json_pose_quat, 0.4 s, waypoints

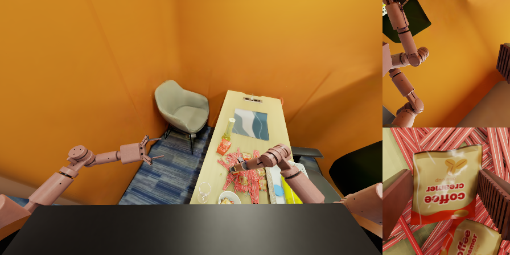R 401 -281 46, 32 6 -95, 19 -98 0, 54. L 408 141 284, 22 -98 0, 80 18 57, 81. Base. Camera 60 0 795, 69 0 -73, -1 -100 0
{"right": {"position": [0.401, -0.281, 0.046], "rotation": [0.017, -0.982, -0.095, -0.165], "gripper": 0.054}, "left": {"position": [0.408, 0.141, 0.284], "rotation": [0.659, 0.586, 0.395, -0.258], "gripper": 0.081}, "base": [0.000, 0.000, 0.000]}

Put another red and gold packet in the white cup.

{"right": {"position": [0.400, -0.281, 0.092], "rotation": [0.017, -0.982, -0.095, -0.164], "gripper": 0.049}, "left": {"position": [0.408, 0.140, 0.285], "rotation": [0.659, 0.585, 0.396, -0.257]}, "base": [0.000, 0.000, -0.001]}
